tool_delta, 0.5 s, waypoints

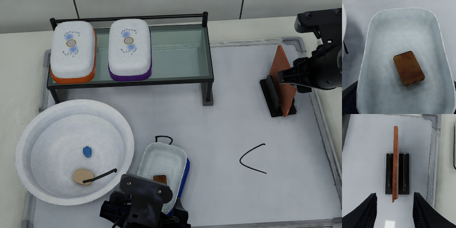R 229 567 423, -9 86 49, 99 1 16, 35. L -38 678 242, 13 67 74, 96 9 -25, 77. Camera 729, -1 85 52, 100 1 0

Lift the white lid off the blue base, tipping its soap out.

R500500500500500500501 L501506503495502498489
